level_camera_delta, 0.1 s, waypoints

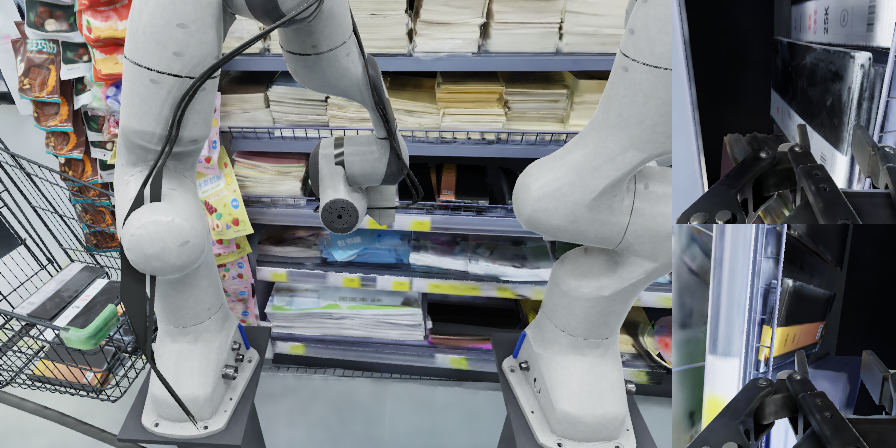R 456 591 908, -8 48 87, -4 -88 48, 44. L 16 617 1006, 10 38 92, -4 93 -38, 36. Camera 700, -3 59 81, 100 5 0

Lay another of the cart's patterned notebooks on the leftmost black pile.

R500500499501500500501 L501488484501500500506
